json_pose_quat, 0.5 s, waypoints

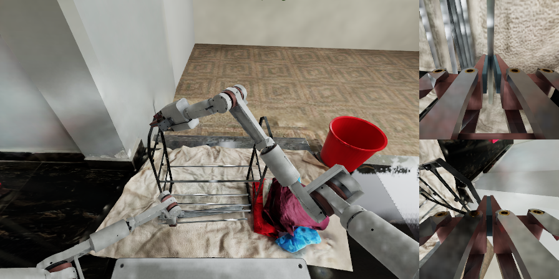R 642 197 598, 43 70 -57, 29 49 82, 0. L 520 177 60, 10 1 -99, -99 -6 -11, 8. Base. Camera 113 1 1051, 71 0 -71, 0 -100 0
{"right": {"position": [0.642, 0.197, 0.598], "rotation": [0.128, 0.237, 0.853, 0.447], "gripper": 0.000}, "left": {"position": [0.520, 0.177, 0.060], "rotation": [0.041, -0.726, 0.686, -0.033], "gripper": 0.008}, "base": [0.000, 0.000, 0.000]}

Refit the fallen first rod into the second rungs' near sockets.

{"left": {"position": [0.517, 0.177, 0.029], "rotation": [0.039, -0.726, 0.686, -0.031], "gripper": 0.000}}
